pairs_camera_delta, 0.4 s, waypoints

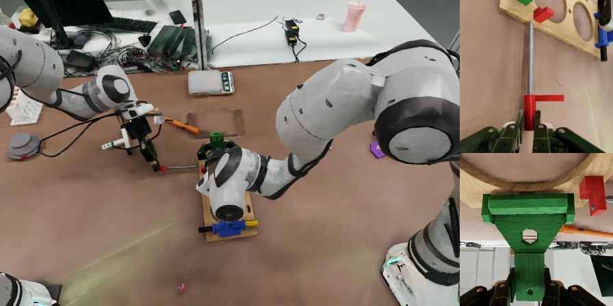R -43 -42 993, -12 -53 84, -99 12 -6, 34. L -253 48 1013, 38 91 19, 13 15 -98, 15. Camera 857, 0 -62 -79

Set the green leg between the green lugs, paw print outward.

R: rotation rx=-0.3 ry=+0.3 rz=+0.2 grip=+12 | L: position x=+0 y=+0 z=+0 rotation rx=+0.0 ry=+0.1 rz=+0.1 grip=-15
